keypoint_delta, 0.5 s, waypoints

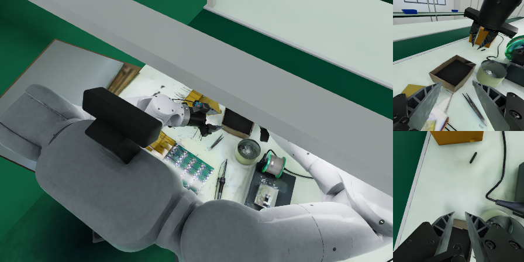R 265 721 343, 29 95 14, -26 22 -94, 20. L 83 722 373, 81 55 19, 26 -4 -97, 60. Camera 820, 0 91 42, 100 0 0

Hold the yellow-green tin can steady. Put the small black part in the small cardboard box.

R608531496520505448493498449 L563512449481491449537486398
